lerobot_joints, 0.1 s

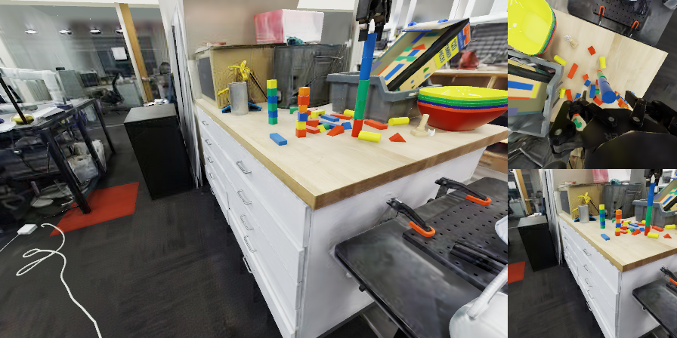R joints 2 -14 -7 -124 -1 109 -22, 474 -50 280, -2 0 -100, -28 96 0, 88. Camera -12 538 250, 82 -34 -47, -41 -91 -6
{"j1.pos": 2.0, "j2.pos": -14.1, "j3.pos": -7.5, "j4.pos": -124.3, "j5.pos": -1.2, "j6.pos": 109.4, "j7.pos": -22.5, "grip.pos": 100}

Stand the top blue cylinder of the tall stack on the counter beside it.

{"j1.pos": 2.0, "j2.pos": -15.2, "j3.pos": -7.4, "j4.pos": -125.8, "j5.pos": -1.2, "j6.pos": 110.8, "j7.pos": -22.4, "grip.pos": 100}
